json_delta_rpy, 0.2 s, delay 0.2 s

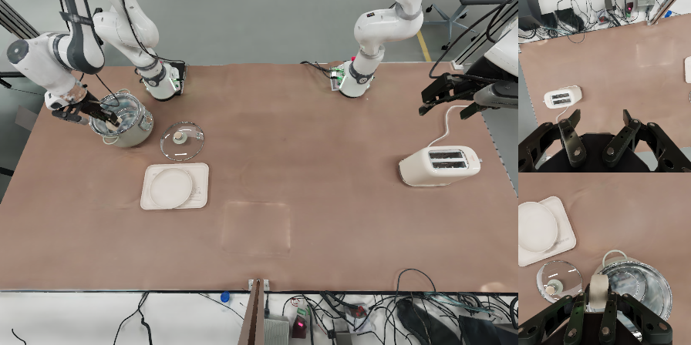R 330 -621 191, -1 4 -100, -26 -97 -3, 33. L 533 448 515, 3 1 -100, -13 -99 -1, 84. Camera 827 29 935, -34 -2 -94, 0 100 -2

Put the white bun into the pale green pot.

{"right": {"position": {"x": -13.1, "y": -12.4, "z": -11.1}, "rotation": {"roll": 0.1, "pitch": 0.0, "yaw": -1.6}}}
